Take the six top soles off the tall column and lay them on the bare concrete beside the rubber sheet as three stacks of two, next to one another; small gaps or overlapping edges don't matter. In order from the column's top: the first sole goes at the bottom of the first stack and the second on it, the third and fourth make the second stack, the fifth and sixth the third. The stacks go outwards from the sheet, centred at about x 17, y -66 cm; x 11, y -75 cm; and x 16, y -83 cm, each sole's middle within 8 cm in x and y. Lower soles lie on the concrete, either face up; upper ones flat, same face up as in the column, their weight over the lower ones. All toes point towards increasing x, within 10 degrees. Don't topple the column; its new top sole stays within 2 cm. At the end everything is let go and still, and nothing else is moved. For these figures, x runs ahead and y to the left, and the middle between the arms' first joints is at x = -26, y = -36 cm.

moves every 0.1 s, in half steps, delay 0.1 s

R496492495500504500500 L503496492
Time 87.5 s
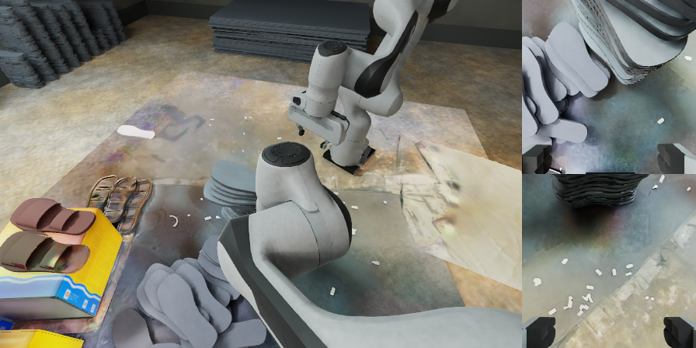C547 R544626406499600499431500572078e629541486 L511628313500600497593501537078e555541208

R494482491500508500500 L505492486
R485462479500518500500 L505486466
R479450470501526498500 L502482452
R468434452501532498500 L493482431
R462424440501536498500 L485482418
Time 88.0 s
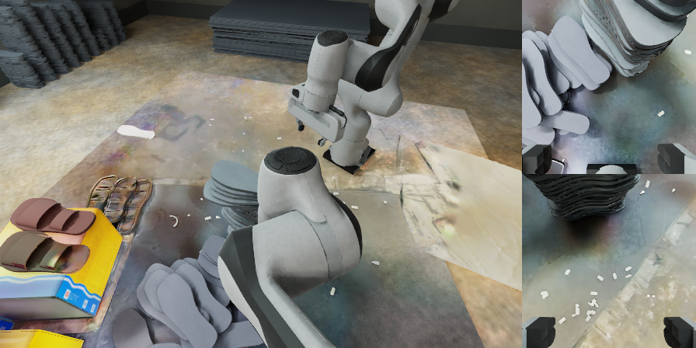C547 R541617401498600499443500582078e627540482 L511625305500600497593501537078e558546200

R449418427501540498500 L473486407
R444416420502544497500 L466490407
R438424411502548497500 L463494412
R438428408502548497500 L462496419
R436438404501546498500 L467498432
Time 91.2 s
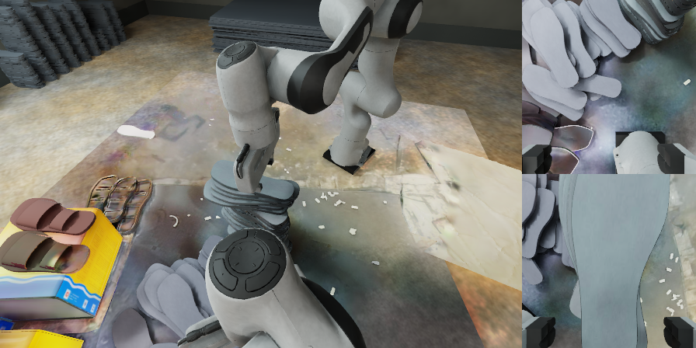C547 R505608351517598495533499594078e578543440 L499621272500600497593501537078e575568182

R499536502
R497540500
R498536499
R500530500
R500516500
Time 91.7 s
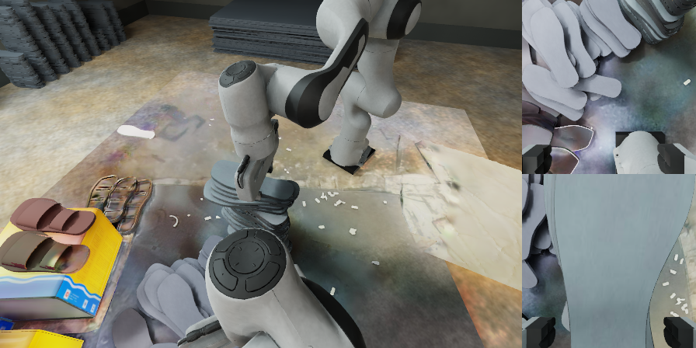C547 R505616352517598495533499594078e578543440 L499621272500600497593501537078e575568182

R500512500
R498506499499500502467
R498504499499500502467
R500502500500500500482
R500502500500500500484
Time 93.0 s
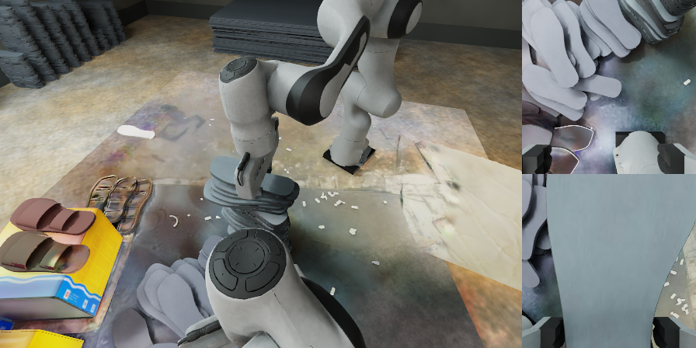C547 R504613352516599494533500595062e578543440 L499621272500600497593501537078e575568182

R501482498
R501494498
hold
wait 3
R498494516
R497490532
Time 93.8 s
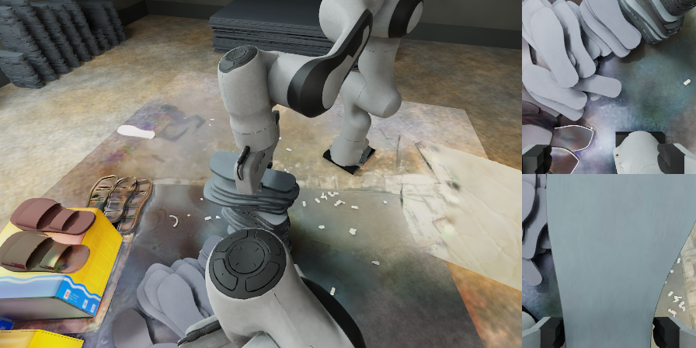C547 R505610352516598494533500594062e580542441 L499621272500600497593501537078e575568182

R495484573
R494480597
R495486624
R494494631500496500490
R494514636
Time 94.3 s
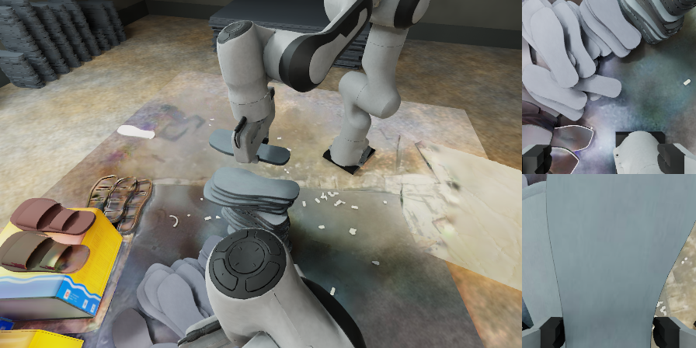C547 R502606374517598495533500595062e587538450 L499621272500600497593501537078e575568182

R493524633500496500490
R492544627499494502490
R493558623499494502490
R494578614499494502490
R495586607502492501490
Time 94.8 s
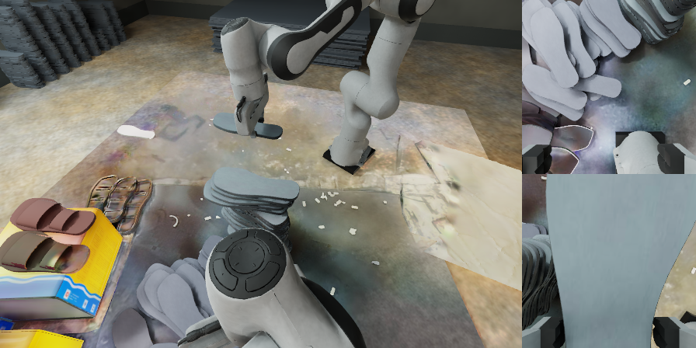C547 R500615408518598495529500596062e596535459 L499621272500600497593501537078e575568182

R494598594500492503490
R494604584500494503490
R493614579499494502490
R493618571500492500490
R493620564502494501490
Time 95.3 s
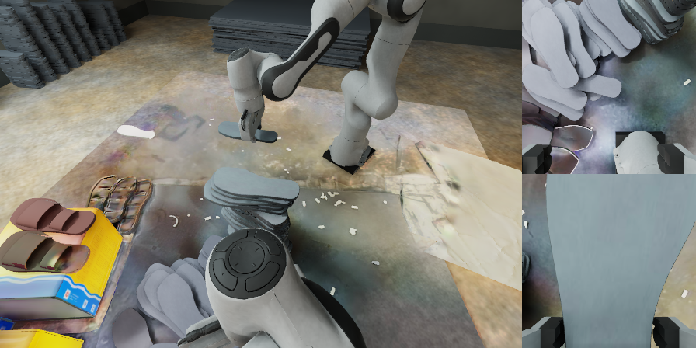C547 R499642432518598496523500597062e592536461 L499621272500600497593501537078e575568182

R493622561502494501490
R495624555
R494626550499496502490
R493622537
R495620528
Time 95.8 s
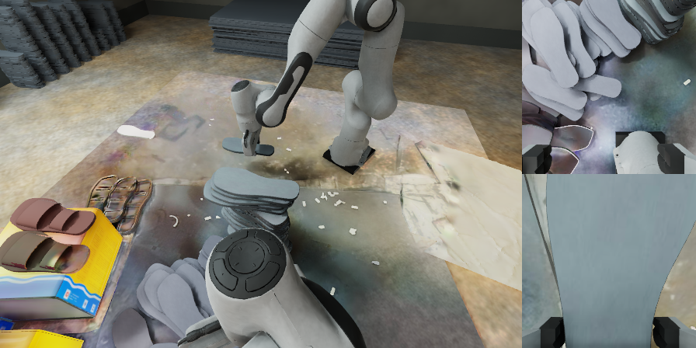C547 R498671446518598497519499598062e575541457 L499621272500600497593501537078e575568182

R496602516
R496590509
R496568502
R497558500
R498538499
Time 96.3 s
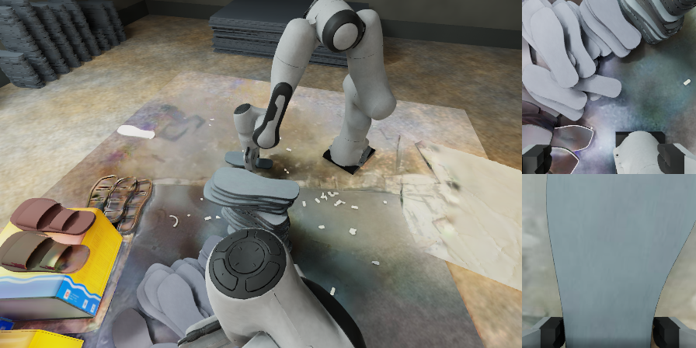C547 R497697451517598498519499598062e555552453 L499621272500600497593501537078e575568182

R498526499
R498510499
R498504499
hold
hold
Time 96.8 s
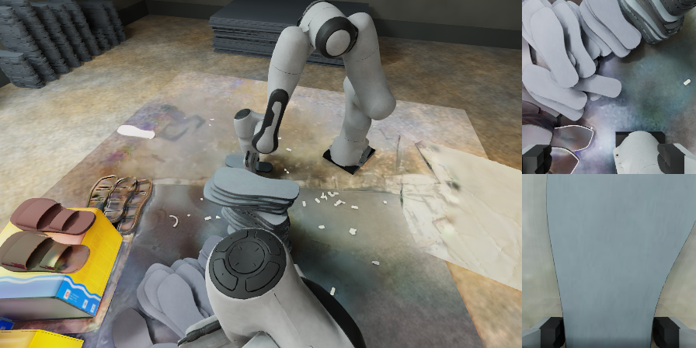C547 R497703451517598497519499598062e551556452 L499621272500600497593501537078e575568182

hold
R500504500
R500508500
R500512500
R500512500
R498510499
R500510500
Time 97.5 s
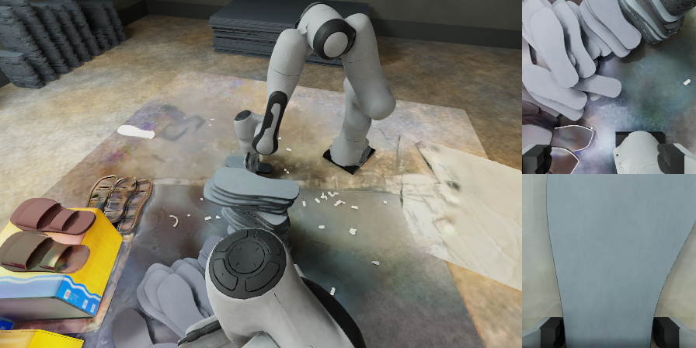C547 R497705451517598497519500598062e549557452 L499621272500600497593501537078e575568182

R498510499
R500512500
R500500500
hold
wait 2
R500500500500500500517
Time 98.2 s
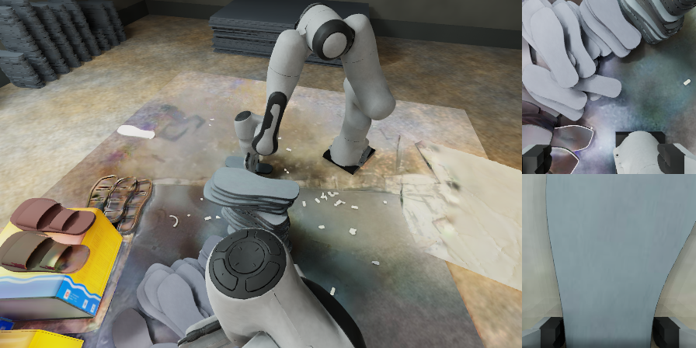C547 R497706451517598497519500598062e549558452 L499621272500600497593501537078e575568182

R500500500500500500517
R500500500500500500515
hold
hold
hold
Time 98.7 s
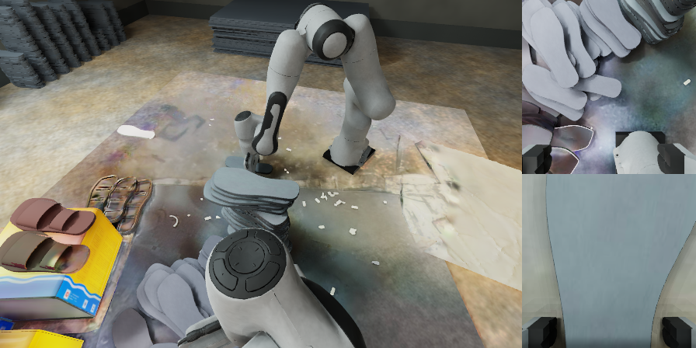C547 R497706451517599497519500598076e549558452 L499621272500600497593501537078e575568182

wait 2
R500488500
R500476500
R502444497
R505424496
R505396489
R506384485
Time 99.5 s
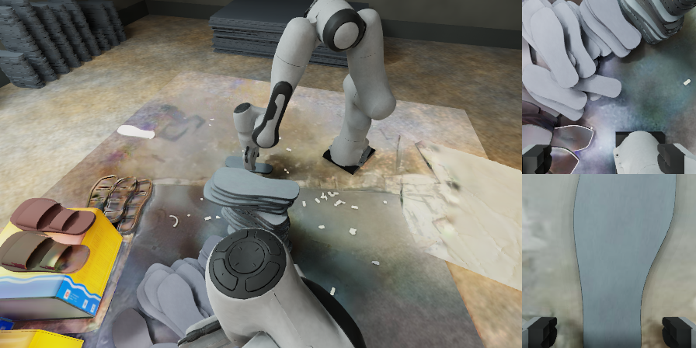C547 R497694450516599496519500598076e558551453 L499621272500600497593501537078e575568182

R509372474
R511372468
R511376461
R509378457
R507380449
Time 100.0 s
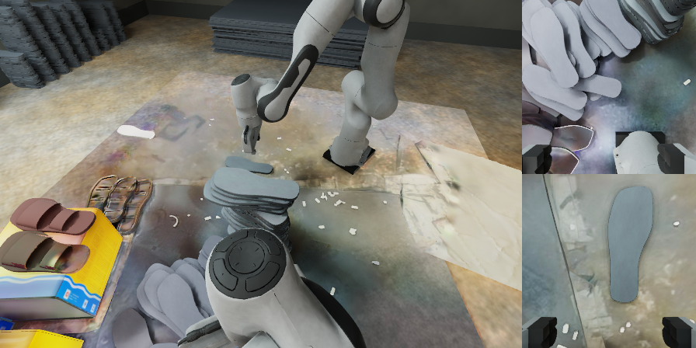C547 R498661441516599496519501598076e581538458 L499621272500600497593501537078e575568182

R509382443
R511388434501498498500
R510394428
R511402417
R513408411
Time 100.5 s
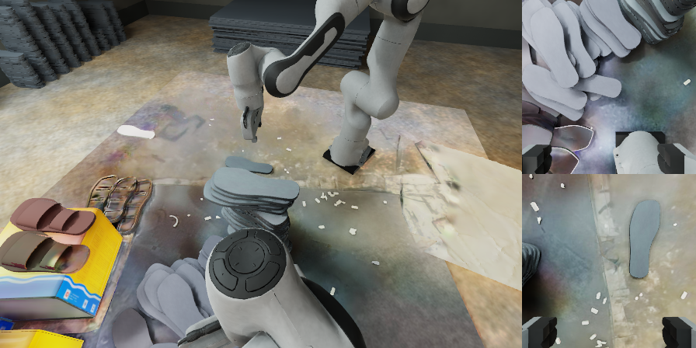C547 R499632424516599497517501598076e596535461 L499621272500600497593501537078e575568182

R514420399
R513430393501498498500
R512448383
R511460378
R511474375
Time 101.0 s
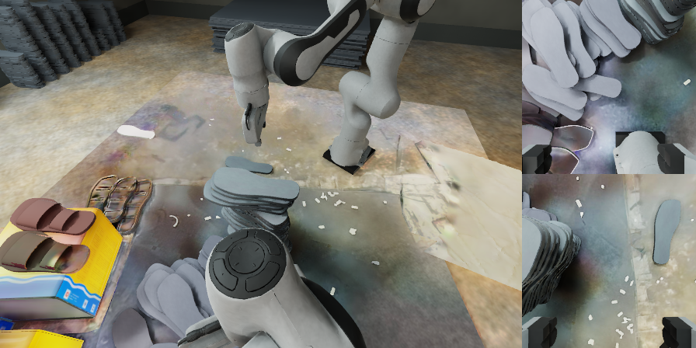C547 R503613395517599497516500599076e595535457 L499621272500600497593501537078e575568182

R511480375
R511490378
R512496381
R510500401
R507500419
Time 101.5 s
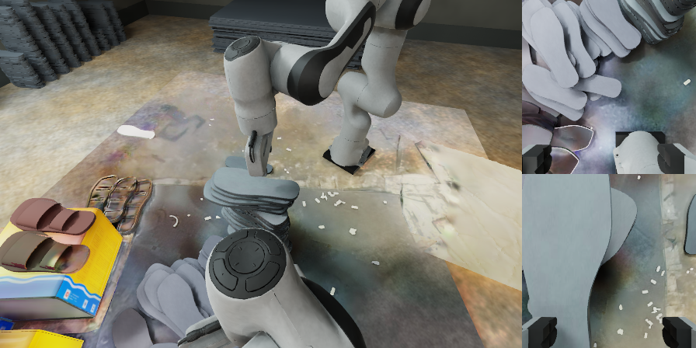C547 R507610363517599497516500599076e585539446 L499621272500600497593501537078e575568182

R502500450
R502500467
R499500487
hold
hold
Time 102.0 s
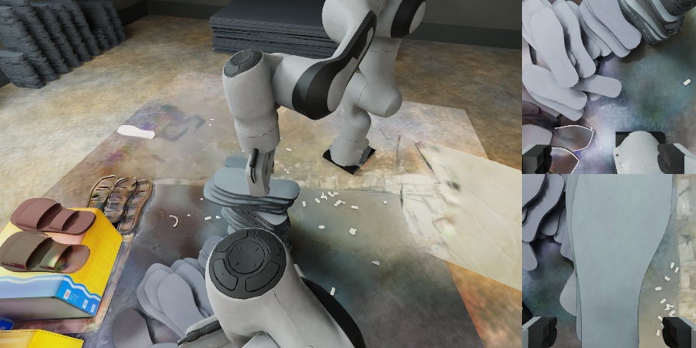C547 R507611352517598497516500599076e580542440 L499621272500600497593501537078e575568182

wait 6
R503510500
R506522499
R508536499
R506542499
R503536500
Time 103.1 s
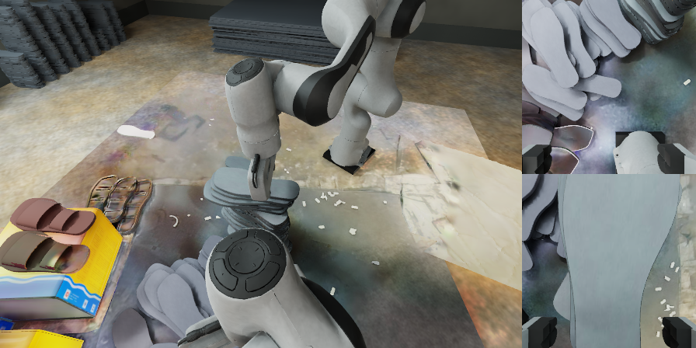C547 R508614352517598498516499599076e580542440 L499621272500600497593501537078e575568182

R500528500
R498518499
R501512498
R501506498500500500469
R500502500500500500469
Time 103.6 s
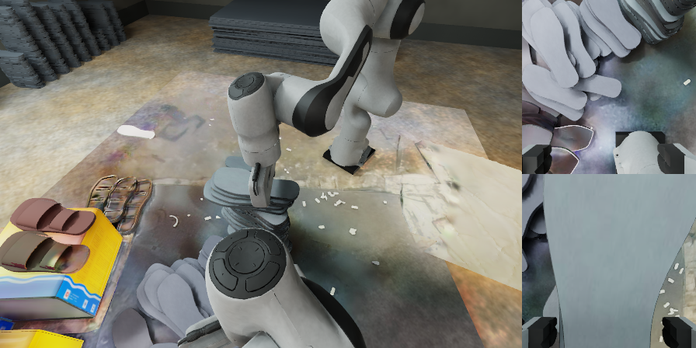C547 R508621352517598498517499599076e579542439 L499621272500600497593501537078e575568182

R500502500500500500483
R500502500500500500484
R500500500500500500484
R500500500500500500484
R500496500
R500490500
R500474500
R500460500
R502458501
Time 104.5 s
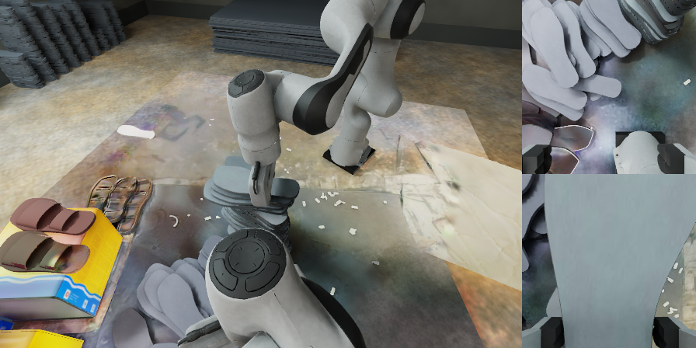C547 R508618352517598498517499599062e580542439 L499621272500600497593501537078e575568182

R502464501
R500482503
R499492502
hold
hold
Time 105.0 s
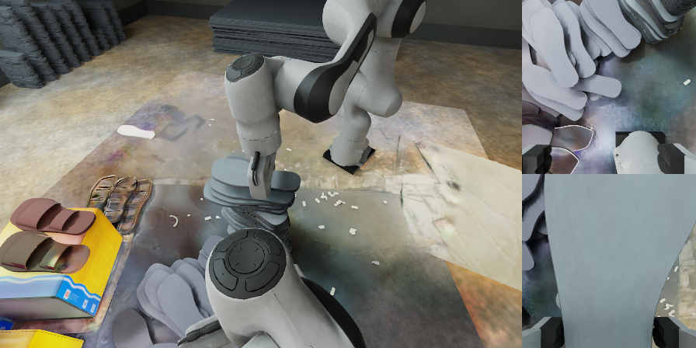C547 R508612352517598498517499599062e581542440 L499621272500600497593501537078e575568182

hold
R501498516
R498498533
R494496570
R490494593
R488498617
R488504627
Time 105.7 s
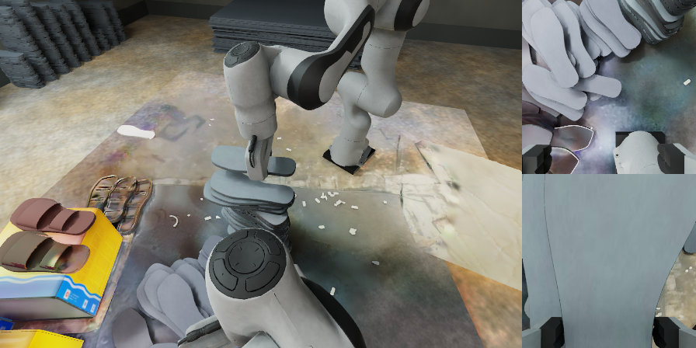C547 R506612368517598499517498599062e586539447 L499621272500600497593501537078e575568182

R490514631
R488520629
R489532625
R487542624
R489560615
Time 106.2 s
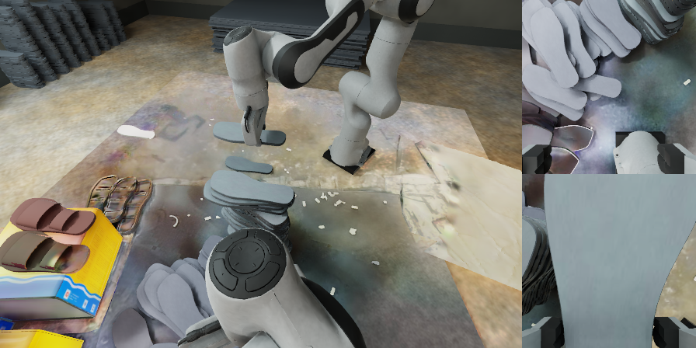C547 R502617402518598498517499599062e595535458 L499621272500600497593501537078e575568182

R488570609
R490586599499502502490
R491594592
R490606579
R489610571
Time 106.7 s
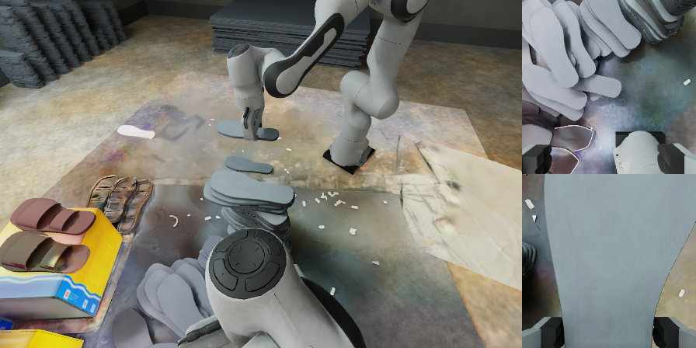C547 R500638429518598497518499598062e594535462 L499621272500600497593501537078e575568182

R491616565
R491618560
R492622549499502502490
R492624541
R492618531
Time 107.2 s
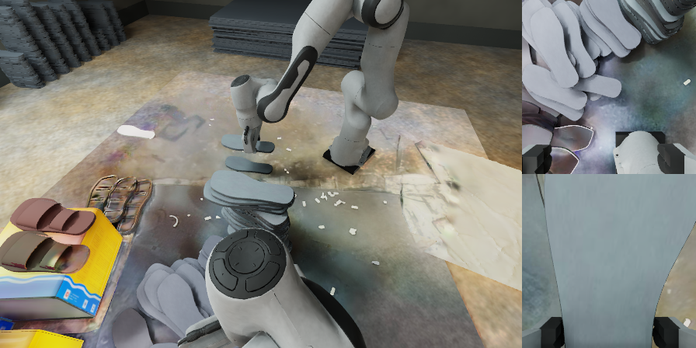C547 R498669445518598498518499598062e577540457 L499621272500600497593501537078e575568182

R494612525
R494596515
R494586508
R495566504
R496554502
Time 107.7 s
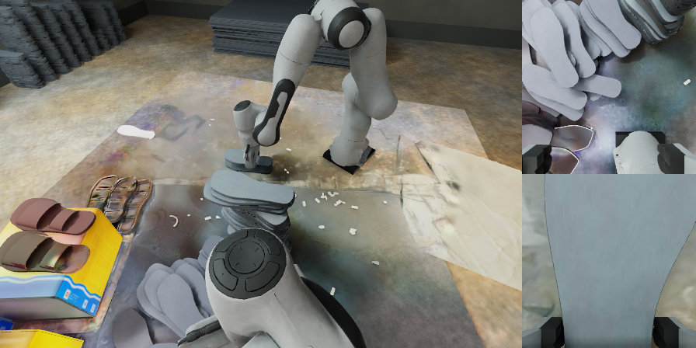C547 R498695451518598498518499598062e557551451 L499621272500600497593501537078e575568182

R497534500
R496524499
R497510498
hold
hold
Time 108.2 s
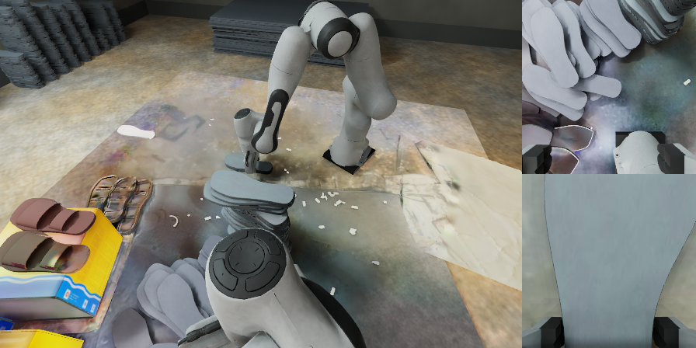C547 R497703451517598498518499598062e551556450 L499621272500600497593501537078e575568182

hold
R500498500498500499517
R500498500498500499517
R500498500500502500516
hold
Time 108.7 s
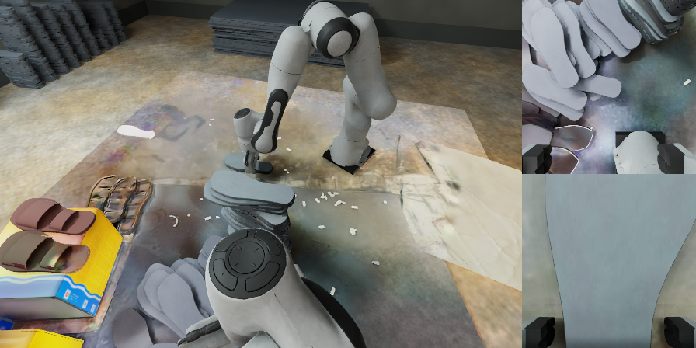C547 R497703451517598497519500598079e551556451 L499621272500600497593501537078e575568182

hold
hold
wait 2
R500488500
R501474498
R501442496
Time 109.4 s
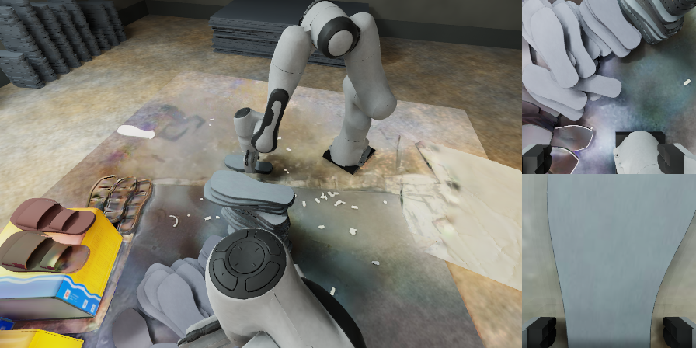C547 R497701451517599497519500598077e553554451 L499621272500600497593501537078e575568182

R503420492
R503390482
R507378473
R506370460
R507372453
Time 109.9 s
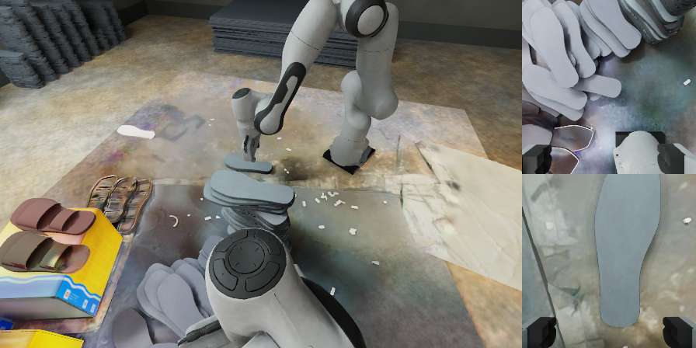C547 R497676445517599497519500598077e571543455 L499621272500600497593501537078e575568182

R506378443
R507380436
R505386427
R506388423
R505396415
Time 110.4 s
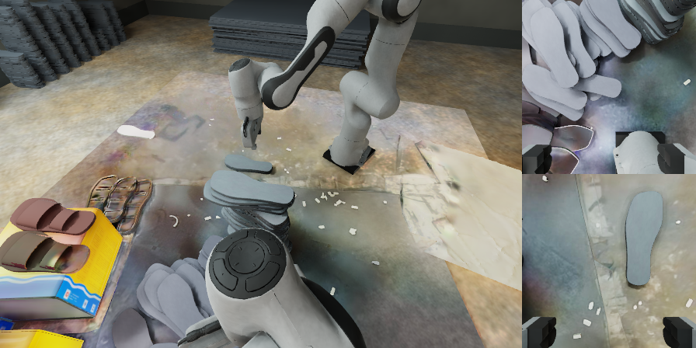C547 R499644428517599497519500598077e590536460 L499621272500600497593501537078e575568182

R507398409
R507408401501502498500
R509412395
R507426387
R505438380
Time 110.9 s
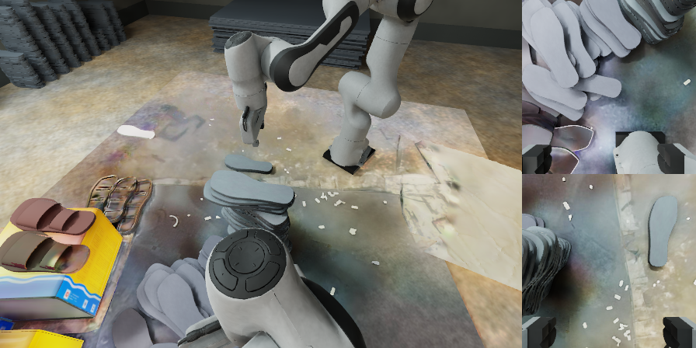C547 R501619402516599497520500598077e594535458 L499621272500600497593501537078e575568182

R505458373500502497500
R506468369
R507486367
R506500369
R505512390
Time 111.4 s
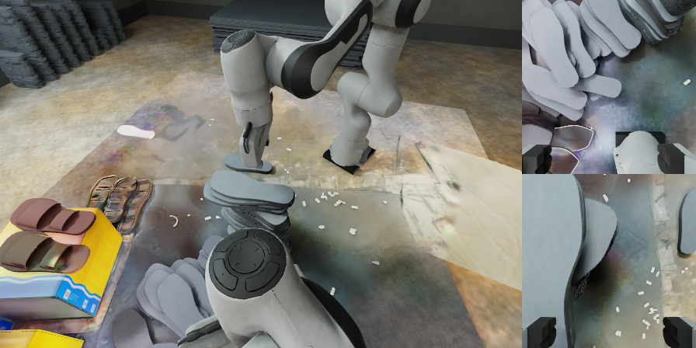C547 R504610372517598496520501598077e587538449 L499621272500600497593501537078e575568182

R503514411
R501510444
R498508462
R498504486
R496500495
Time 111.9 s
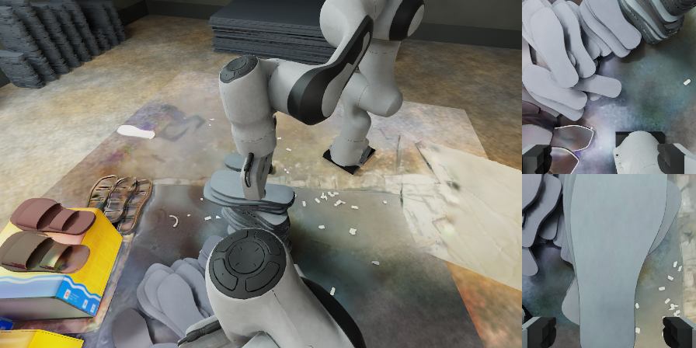C547 R505613351517598496521500598077e579543438 L499621272500600497593501537078e575568182

hold
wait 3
R497512500
R499522502
R499536502
R499542502
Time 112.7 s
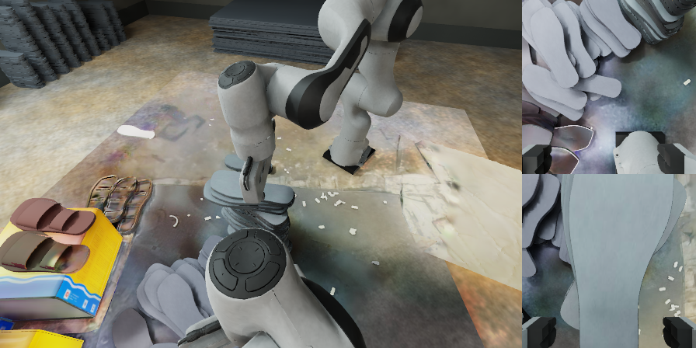C547 R505616351518598497521500598077e578544437 L499621272500600497593501537078e575568182

R499536502
R500528500
R500516500
R500512500
R498508499500500500468
